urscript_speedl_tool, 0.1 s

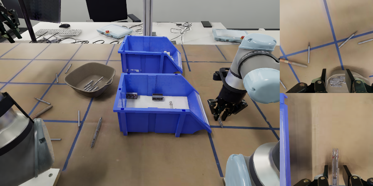R 306 492 401, 0 100 1, 100 0 -3, 27. L -508 254 626, 23 97 -2, 31 -6 95, 34. Camera 508, -1 67 74, 100 2 0

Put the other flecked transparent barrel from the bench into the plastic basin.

speedl(in_tool([0.000, 0.000, 0.000, 0.00, 0.00, 0.00]), a=5) # right
rq_move(255) # right
speedl(in_tool([0.000, 0.000, 0.000, 0.00, 0.00, 0.00]), a=5) # left
rq_move(158) # left
